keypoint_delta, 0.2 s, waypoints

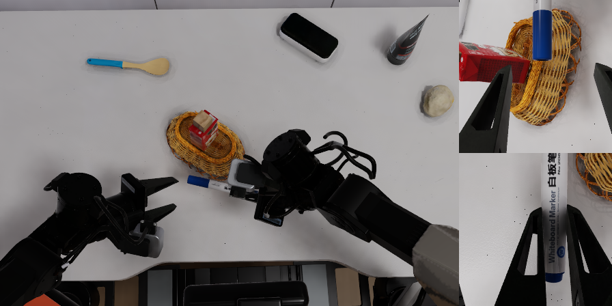R 31 791 173, -58 80 16, 23 -3 97, 15. L -101 769 163, 75 52 40, -12 71 -69, 51. Camera 909, 0 96 30, 100 0 0

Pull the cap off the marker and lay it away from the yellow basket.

R498505504497495510487494482 L500500500499503497500497503
